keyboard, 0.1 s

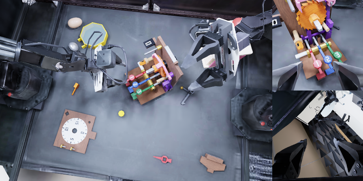R 113 369 119, -84 10 -54, 40 79 -47, 66. L -52 596 205, 79 61 5, 5 2 -100, 57. Camera 718, -1 97 23, 100 1 0

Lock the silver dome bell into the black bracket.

R> i1 L> a3 f2 w1 k1 j1
